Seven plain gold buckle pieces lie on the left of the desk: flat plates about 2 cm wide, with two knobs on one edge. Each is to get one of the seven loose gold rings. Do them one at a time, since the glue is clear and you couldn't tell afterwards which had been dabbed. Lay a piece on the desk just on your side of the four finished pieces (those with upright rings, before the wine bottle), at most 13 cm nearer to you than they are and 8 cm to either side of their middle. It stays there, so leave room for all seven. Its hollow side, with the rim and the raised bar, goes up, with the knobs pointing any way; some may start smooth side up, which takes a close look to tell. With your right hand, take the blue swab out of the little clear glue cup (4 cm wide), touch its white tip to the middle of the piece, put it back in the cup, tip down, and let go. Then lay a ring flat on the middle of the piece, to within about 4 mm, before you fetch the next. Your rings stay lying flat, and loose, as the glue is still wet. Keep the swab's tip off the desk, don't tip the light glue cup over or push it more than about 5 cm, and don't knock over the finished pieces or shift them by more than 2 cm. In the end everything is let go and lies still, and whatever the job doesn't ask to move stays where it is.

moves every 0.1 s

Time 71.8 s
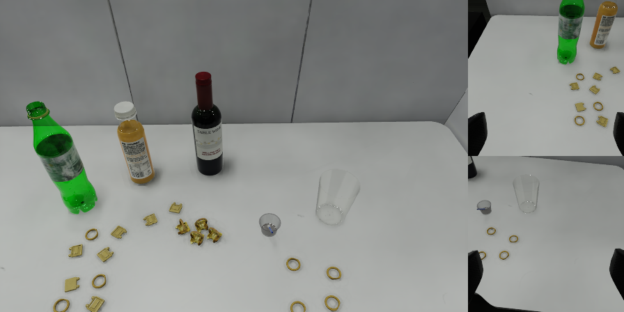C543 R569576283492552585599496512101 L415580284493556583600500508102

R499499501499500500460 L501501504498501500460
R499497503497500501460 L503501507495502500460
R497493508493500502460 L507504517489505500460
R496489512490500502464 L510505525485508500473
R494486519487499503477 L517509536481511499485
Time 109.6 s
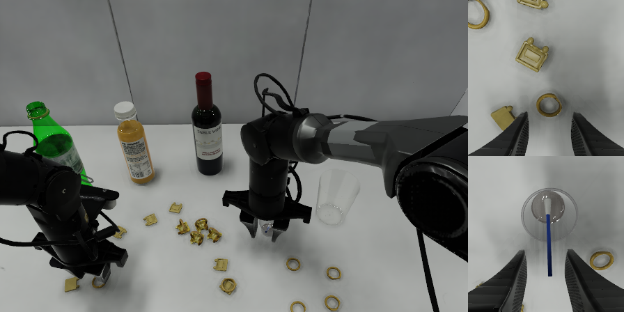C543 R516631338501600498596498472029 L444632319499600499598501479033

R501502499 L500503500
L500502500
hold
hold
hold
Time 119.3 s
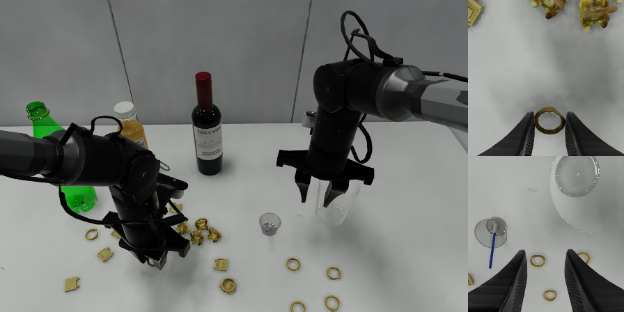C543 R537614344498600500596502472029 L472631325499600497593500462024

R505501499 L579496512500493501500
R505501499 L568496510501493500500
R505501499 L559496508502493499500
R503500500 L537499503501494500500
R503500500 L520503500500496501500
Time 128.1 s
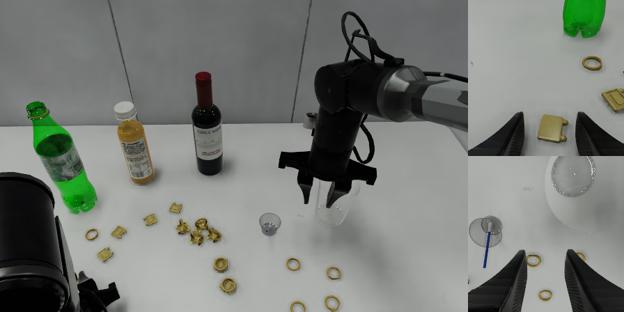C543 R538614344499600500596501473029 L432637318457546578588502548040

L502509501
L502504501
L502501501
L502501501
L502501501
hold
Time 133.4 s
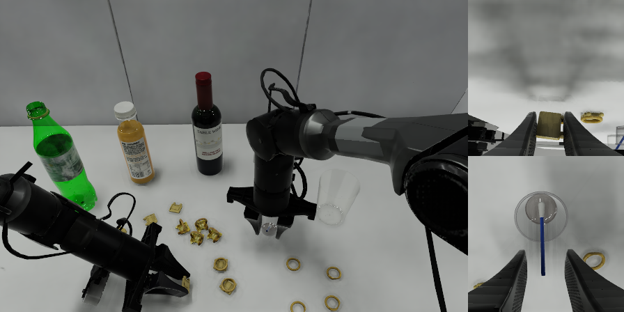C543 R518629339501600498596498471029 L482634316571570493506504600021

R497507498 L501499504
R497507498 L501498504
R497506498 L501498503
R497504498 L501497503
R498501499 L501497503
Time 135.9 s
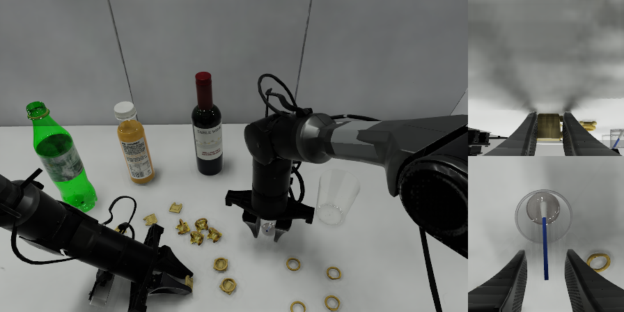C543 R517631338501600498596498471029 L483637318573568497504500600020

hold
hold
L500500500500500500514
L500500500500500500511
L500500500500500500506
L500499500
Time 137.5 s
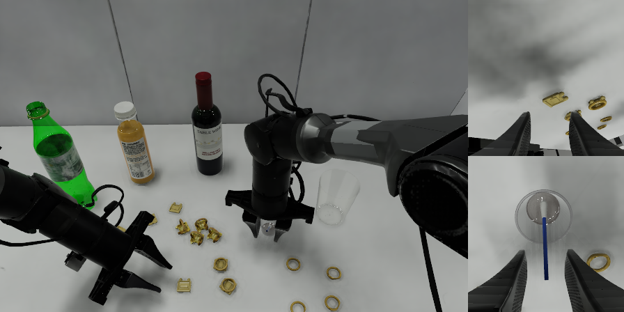C543 R517631338501600498596498471029 L473631317564576492541475588030

L464495508534547512500
L462495509535550513500
L460495509534554514500
L459496510533556515500
L458496510529557516500
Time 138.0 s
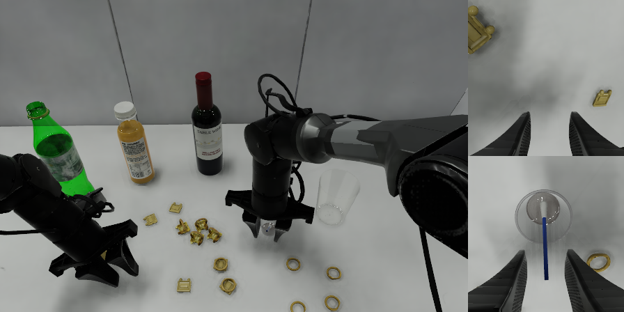C543 R517631338501600498596498471029 L457631318542590489590460516030

L458496511527557517500
L460495511523556517500
L461494511520555517500
L465494511517551516500
L468494511514547515500
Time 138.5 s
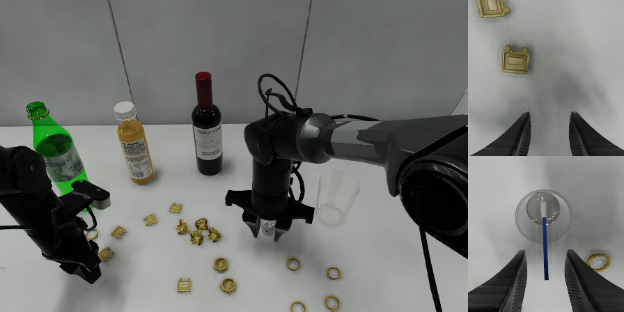C543 R517631339501600498596498471029 L441631320514599492579484441030

L473494511511540513500
L478494509508535511500
L485495507506526508500
L490495506504519506500
L495495505503511503500
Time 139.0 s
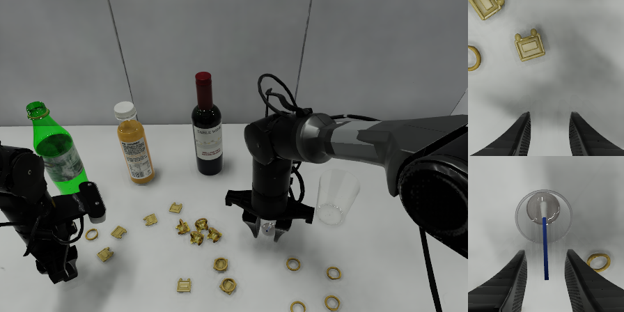C543 R517631339501600498596498471029 L433631322501600496552496415030

L498495504503506502500
L500495504503503501500
L500495504502502501500
L501495503
L501495503
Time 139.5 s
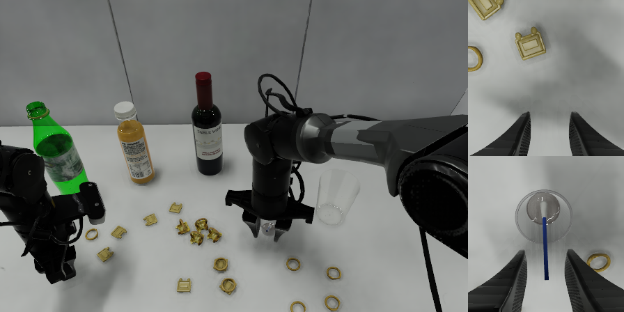C543 R517631339501600498596498471029 L433630322500600496549497413030

L501496503
L501497502
L501498502
L500499502
hold
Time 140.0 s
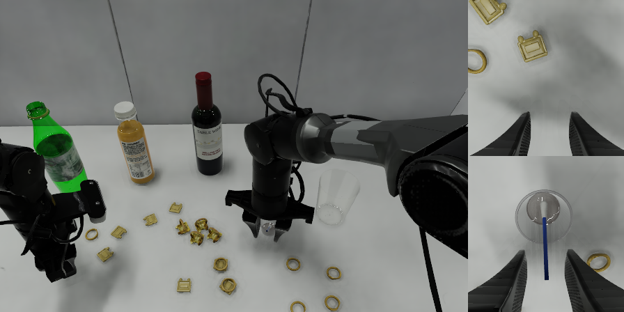C543 R517631339501600498596498471029 L433630323499600498548498412030

hold
hold
hold
R500500500500500500470
R500500500500500500470
R500500500500500500485
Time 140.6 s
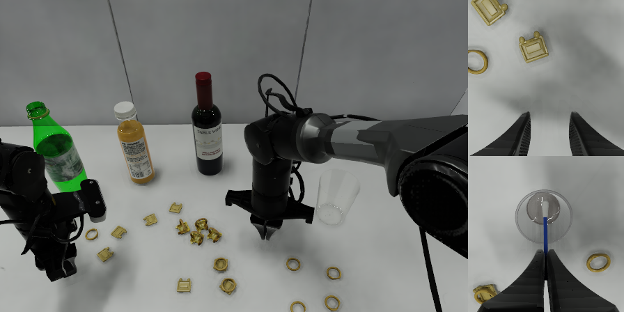C543 R517631339501600498596498471001 L433630323499600498548499412030

R500499500
R500494500
R500489500
R500479500
R500471499
R494471494
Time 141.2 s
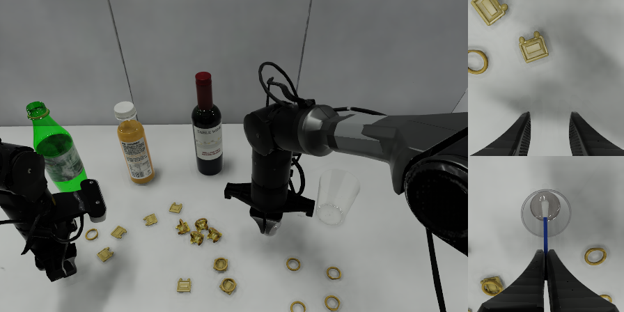C543 R516626339501600498596499471001 L433630323499600498548499412030

R487475489500498500499
R473484477500496500499
R461490469500494500499
R449494460500492500499
R443495456500491500499
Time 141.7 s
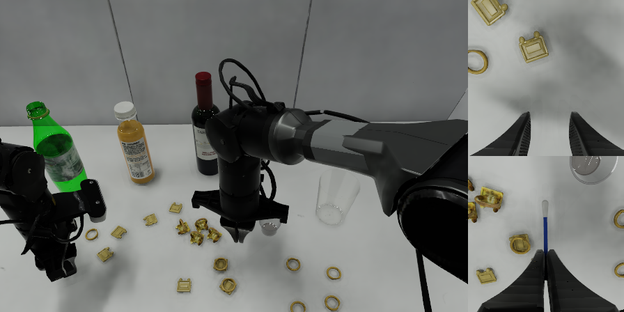C543 R502621330500600499598499479001 L433630323499600498548499412030

R442497455501492501499
R443500455501493501499
R451502460500494501499
R457502465500495501499
R474506475499497499499
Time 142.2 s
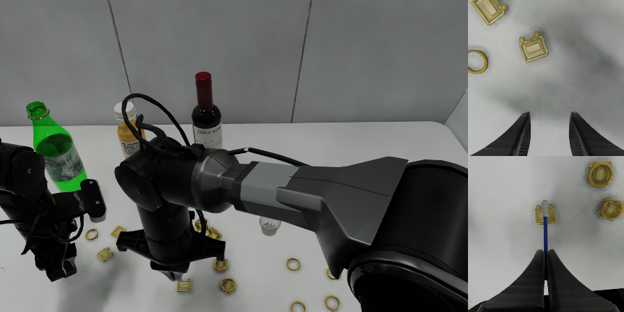C543 R479621314497600501599503490001 L433630323499600498548499412030

R487510484499499498499
R499515490498500497499
R505519494498501497499
R506518496499500497499
R507518496499500497499
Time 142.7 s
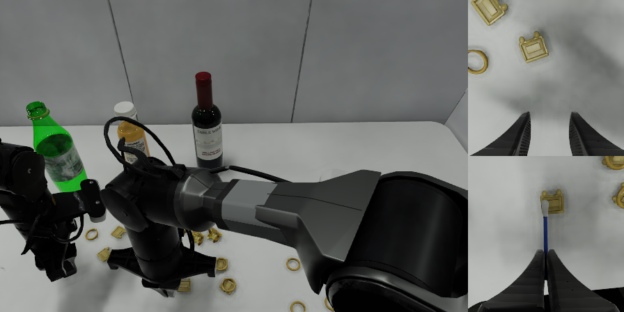C543 R478626310500600499600500490001 L433630323499600498548499412030

R505513497
R504508498
R504505498
R504504498
R504504498
R503504498
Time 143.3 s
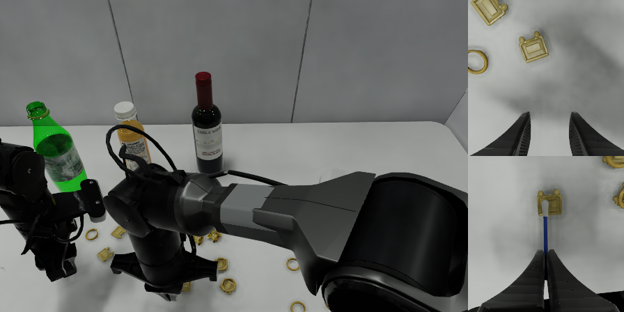C543 R479628310501600498600499490001 L433630323499600498548499412030

R503503499
R502502499
hold
hold
hold
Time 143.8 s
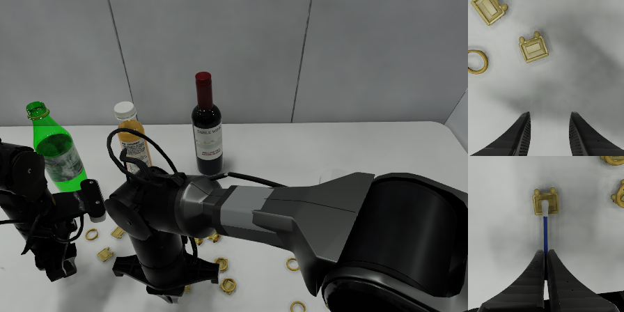C543 R479629309502600498599498490001 L433630323499600498548499412030

hold
R499503500
R499507499
R499509498
R500510498
R500506499
R500503500
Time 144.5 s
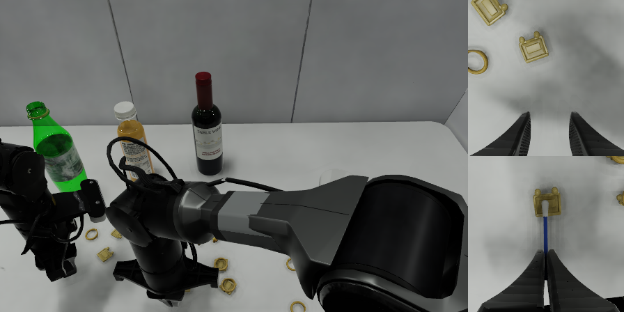C543 R479631309502600499599498490001 L433630323499600498548499412030

R500502500
R500502500
R500502500
R500502500
R500502500
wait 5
R500495500
R500488500
R509477507499501500499
R516467514500502501499
R531464527500504501499
R543466538500506502499
R556476545499507501499
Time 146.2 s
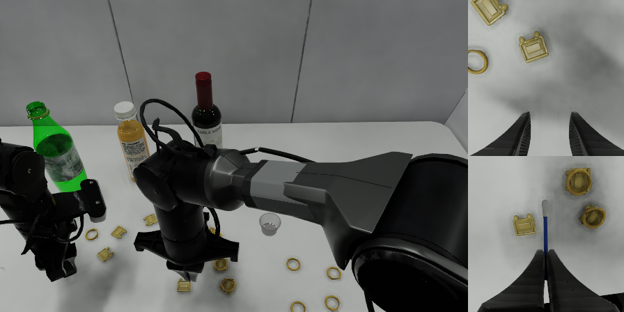C543 R488624318501600499599499485001 L433630323499600498548499412030

R563485548498507500499
R563488546498507500499
R560489544498507501499
R549490535499506501499
R539490527499504501499
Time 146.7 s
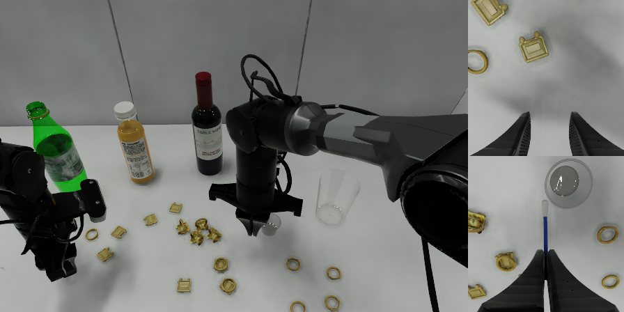C543 R512623337501600496596498473001 L433630323499600498548499412030

R523497515
R510503506
R503510502
R501517500
R500515500
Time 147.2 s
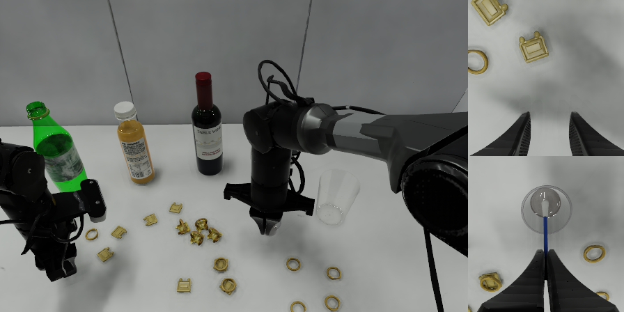C543 R517628339501600495596498473001 L433630323499600498548499412030

R500511500
R500504500
hold
R500496500
R500495500
R500495500
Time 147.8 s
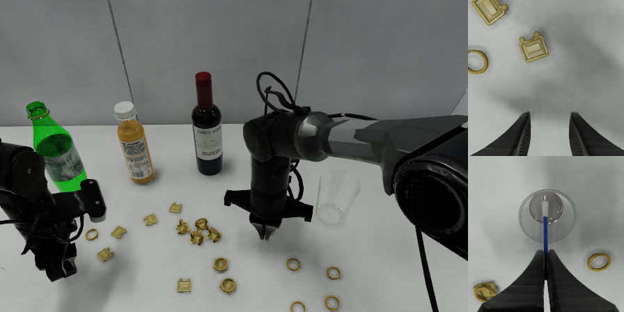C543 R516631339501600495596498473001 L433630323499600498548499412030

R500496500
R500496500
R501496501
R500496501
R500496501
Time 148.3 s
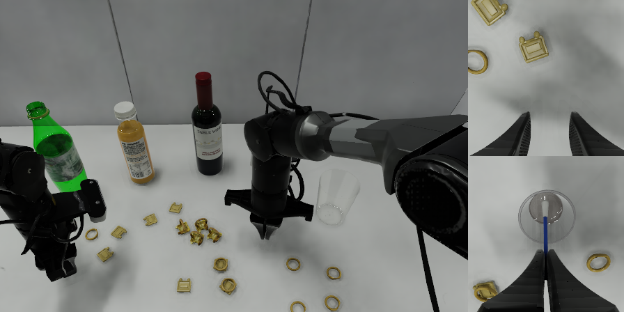C543 R517631339500600495596498473001 L433630323499600498548499412030

R499497501
R499498501
hold
hold
R500499500500501500532
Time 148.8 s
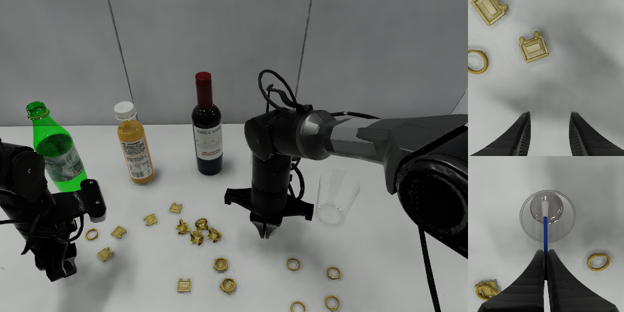C543 R517631339500600496596499473006 L433630323499600498548499412030

R500499500500501500532
R500495500500501500522
R500491499
R504485488
R508481478499499499500
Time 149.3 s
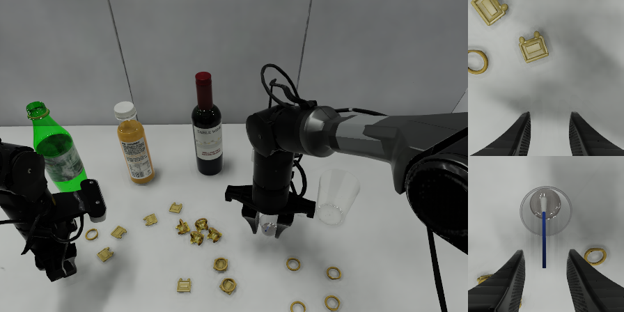C543 R517627338499600497596500473032 L433630323499600498548499412030

R514486460
R518493447499498498500
R519502441500497498500
R518507442502496500500
R516513452503496501500
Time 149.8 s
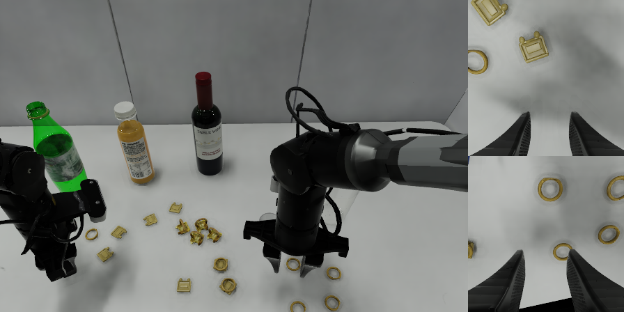C543 R525624316501600495597498477032 L433630323499600498548499412030

R514518460504497501500
R507521477503498500500
R503522489
R500519498
R500517499
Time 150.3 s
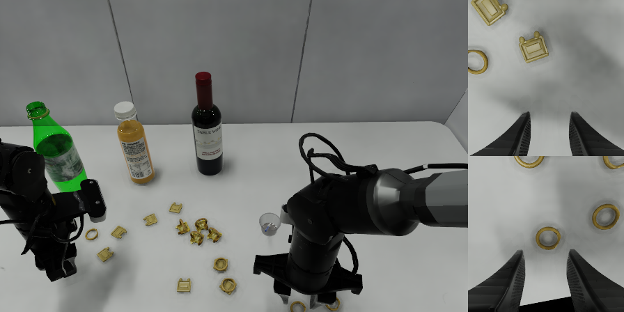C543 R527630308499600499597500478032 L433630323499600498548499412030

R501514497
R502510497
R502507497
R503506497
R503507497
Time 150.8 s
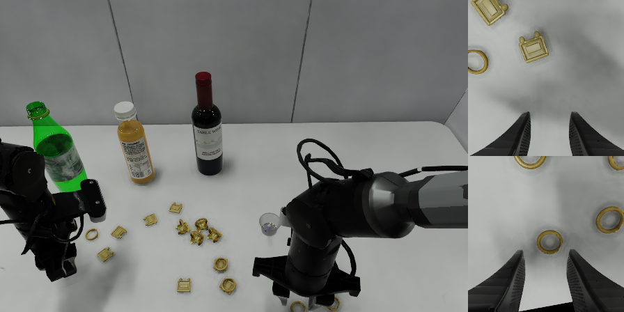C543 R527632308499600499598500478032 L433630323499600498548499412030

R503507497
R502505497
R501503498
hold
hold
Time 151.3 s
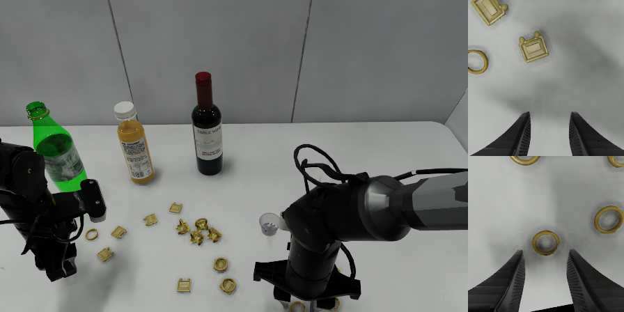C543 R528633308501600498598499479032 L433630323499600498548499412030

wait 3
R500503501
R500507502
R500512502
R500514502
R500513501
R500511501
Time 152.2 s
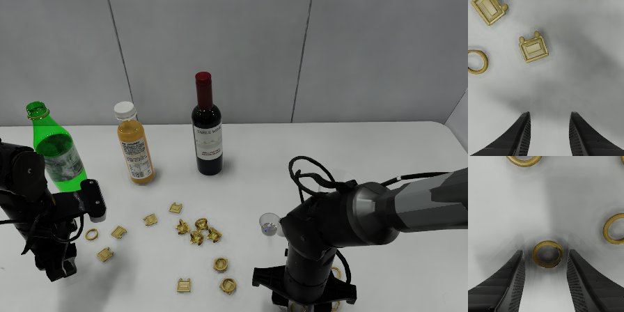C543 R527638308501600498598498479032 L433630323499600498548499412030

R501506501
R501503501
hold
hold
hold
R501501501500500501486
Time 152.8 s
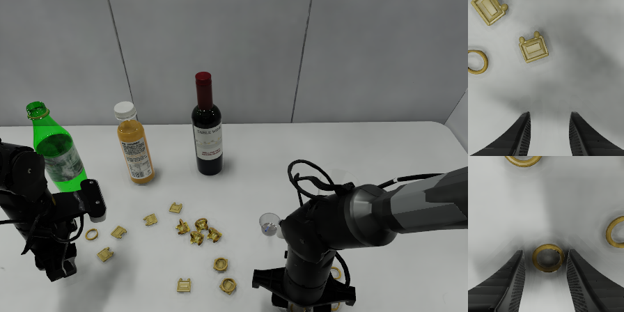C543 R527639308501600498598499479029 L433630323499600498548499412030

R501500501500500501486
R501500500500500500492
R501500500500501500495
R501494500500501500495
R501489500500500500495
R491480502499500500505
